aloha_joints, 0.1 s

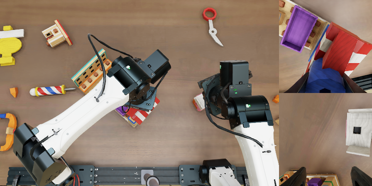R joints 4 63 59 -59 -3 71, 257 -219 196, 46 8 -88, -80 -39 -45, 55. L joints -48 100 95 -80 2 -34, 221 -7 186, 3 -8 -100, -24 -97 8, 36. Camera 32 -2 896, 29 -1 -96, 0 -100 1
[-0.837, 1.750, 1.655, -1.393, 0.036, -0.598, 0.38, 0.075, 1.091, 1.031, -1.027, -0.054, 1.234, 0.57]

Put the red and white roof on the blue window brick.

[-0.857, 1.778, 1.621, -1.393, 0.026, -0.627, 0.22, 0.034, 1.034, 0.981, -0.951, -0.026, 1.205, 0.58]
